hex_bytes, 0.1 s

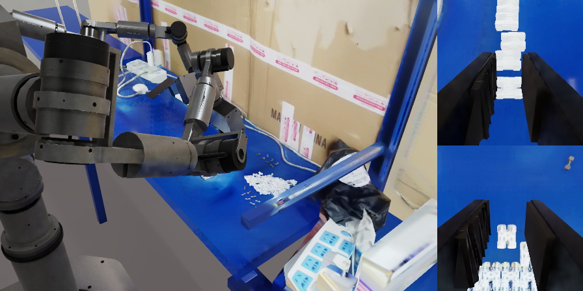R 40 612 948, 30 93 22, 59 1 -81, 27. L -15 626 1121, 40 76 -52, -80 1 -60, 19. Camera 647, 0 55 84, 100 0 0

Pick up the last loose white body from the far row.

7DE80384E800800800A22800800800800800800CEF
